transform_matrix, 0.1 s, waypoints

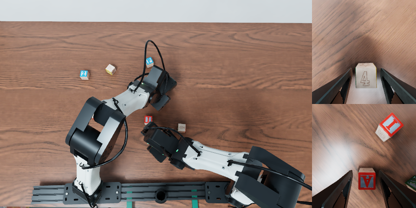R 180 21 31, 30 31 -90, 72 -69 0, 54. L 371 7 22, 27 -29 -92, -72 -70 1, 55. Camera 27 24 892, 34 0 -94, 0 -100 0
right matrix: 0.624 0.722 0.298 0.180 0.653 -0.692 0.308 0.021 0.429 0.003 -0.904 0.031; gripper: 0.054
left matrix: 0.642 -0.717 0.272 0.371 -0.657 -0.697 -0.287 0.007 0.396 0.005 -0.918 0.022; gripper: 0.055

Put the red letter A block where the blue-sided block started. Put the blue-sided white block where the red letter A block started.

right matrix: 0.637 0.719 0.278 0.176 0.653 -0.695 0.301 0.016 0.410 -0.010 -0.912 0.024; gripper: 0.038
left matrix: 0.639 -0.718 0.276 0.371 -0.657 -0.696 -0.290 0.006 0.400 0.004 -0.916 0.021; gripper: 0.038
